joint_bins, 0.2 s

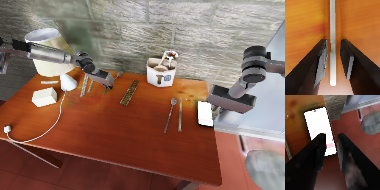R joints -4 42 18 -103 64 88 97, 583 -289 100, 32 -12 -94, -35 -94 0, 19. L joints -16 50 34 -71 -100 35 -36, 765 305 16, 33 -10 -94, -30 -95 0, 22. Base. Head 6 48. Camera 174 4 621, 66 9 -74, 12 -99 -2

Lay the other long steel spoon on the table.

128 128 128 128 128 128 128 65 128 128 128 128 129 128 126 0 128 128 128 128 128
